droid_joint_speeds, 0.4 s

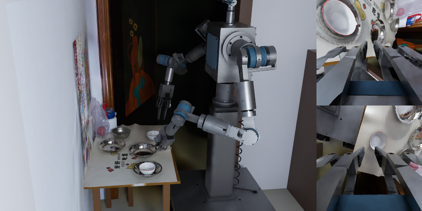R joints 136 -59 -137 -111 51 105 -54, 334 -226 129, 19 9 -98, 92 33 21, 29. L joints -85 -69 112 -114 -51 70 -39, 400 179 121, 18 -69 -70, 15 -69 71, 18. Camera 569 1776 941, -10 -93 -34, -99 11 0

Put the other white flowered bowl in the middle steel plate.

[-0.05, -0.02, -0.19, 0.20, -0.10, -0.30, -0.20, 0.74, -0.21, 0.17, -0.08, 0.16, -0.31, 0.29, 0.29, 0.80]
